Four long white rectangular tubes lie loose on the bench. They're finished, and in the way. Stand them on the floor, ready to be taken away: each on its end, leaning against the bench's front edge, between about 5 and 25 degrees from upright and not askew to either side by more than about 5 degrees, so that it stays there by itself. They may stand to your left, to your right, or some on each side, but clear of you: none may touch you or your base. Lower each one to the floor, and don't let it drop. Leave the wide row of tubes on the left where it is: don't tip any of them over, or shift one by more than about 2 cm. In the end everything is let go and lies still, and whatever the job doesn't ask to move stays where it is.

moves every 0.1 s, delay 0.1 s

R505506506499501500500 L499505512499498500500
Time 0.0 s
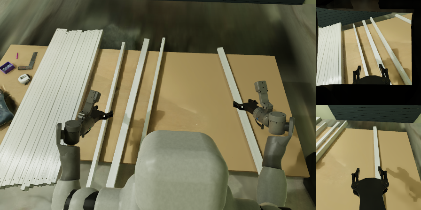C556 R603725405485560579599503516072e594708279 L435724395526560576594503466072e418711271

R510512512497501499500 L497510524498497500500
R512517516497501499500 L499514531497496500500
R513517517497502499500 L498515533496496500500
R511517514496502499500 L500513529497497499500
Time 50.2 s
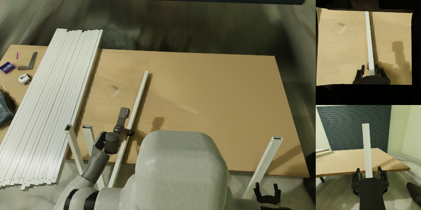C556 R618751313508489599600500492071e569700218 L459760389514575564597501477043e415709276

L510499532497500500500
L510500534496500500500
L510498532
L509498532497501501500e508493539
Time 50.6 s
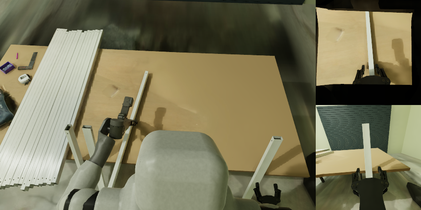C556 R618751313508489599600500492071e569700218 L463760401514578561598500478043e421710290

L510500533495501501500e510489544
L508498532496500501500
L509499532495500501500
L510500534494501501500
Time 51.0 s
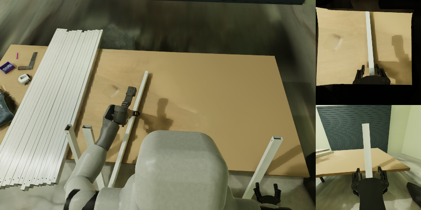C556 R618751313508489599600500492071e569700218 L465760414513582556598500478043e426707305

L509497532495501501500
L508498530495500502500
L508500527494500502500e514473538
L508499525495500501500e513471535
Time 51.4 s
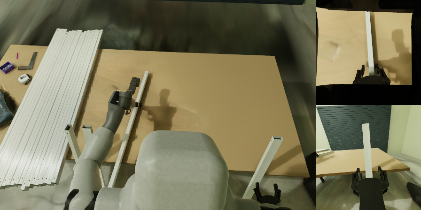C556 R618751313508489599600500492071e569700218 L469761425512587548597499478043e433700320

L503498522497500502500
L504499512
L503500509498501501500
L503502509497501501500
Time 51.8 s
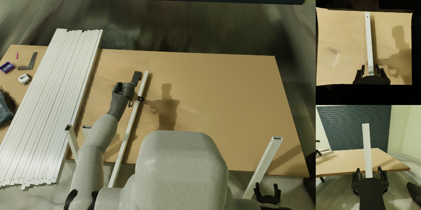C556 R618751313508489599600500492071e569700218 L470760432510589545597500478043e438691330

L504500510
L504500509498500501500
L503501507
L503499507
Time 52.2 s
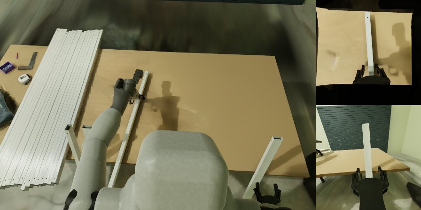C556 R618751313508489599600500492071e569700218 L471761436510590541597500478043e443686335

L502501506498500500500
L502501506e512482511
L502498505
L499499502
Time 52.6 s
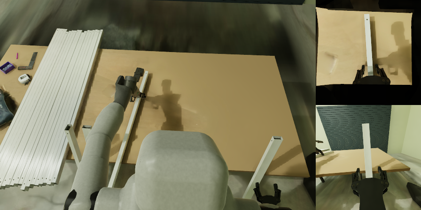C556 R618751313508489599600500492071e569700218 L472761438510591540598499478043e447681338

hold
hold
hold
hold
hold
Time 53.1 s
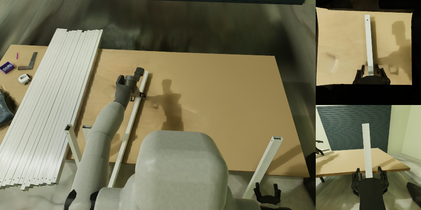C556 R618751313508489599600500492071e569700218 L472761438510591540597500478043e448680339

hold
L500500500500500501492
L500500500500500501492
L500500500500501500485
L499500500500500500485
L498500500500500500485
